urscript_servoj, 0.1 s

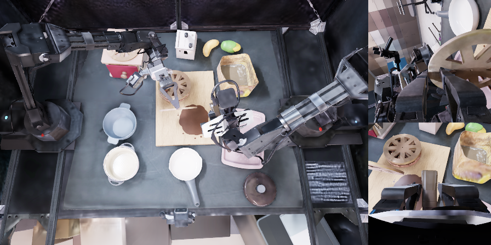R joints 26 3 24 -48 79 117, -6 -119 150, 71 20 -68, 28 -96 1, 24. L joints 28 23 7 -71 85 -141, 2 8 184, -89 -33 -32, 36 -4 -93, 16. Camera -282 -15 874, 32 0 -95, -2 -100 -1
servoj([0.4611, 0.0482, 0.4195, -0.8384, 1.3867, 2.0501]) # right
rq_move(151) # right
servoj([0.4846, 0.3937, 0.1240, -1.2316, 1.4885, -2.4668]) # left
rq_move(187) # left

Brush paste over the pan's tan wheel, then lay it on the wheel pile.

servoj([0.4168, 0.1034, 0.3665, -0.7664, 1.3240, 1.9949]) # right
rq_move(255) # right
servoj([0.5718, 0.4471, 0.1402, -1.3741, 1.5641, -2.4908]) # left
rq_move(255) # left
